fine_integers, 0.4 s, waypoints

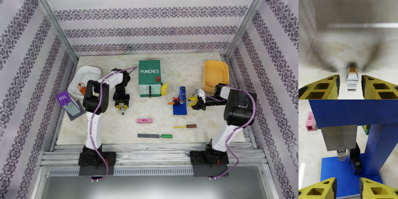R 305 -227 84, 16 90 -41, 98 -18 1, 26. L 307 186 17, -41 1 -91, 0 -100 -1, 26. Camera -162 3 957, 49 1 -87, -1 -100 -2
30476,-22694,8357,-16667,-14040,-10886,2633,30722,18617,1732,-30618,-84,6623,2606

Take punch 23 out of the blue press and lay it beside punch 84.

30458,-22687,8337,-16671,-14017,-10868,2700,30981,18284,3436,-30863,-35,6228,2651
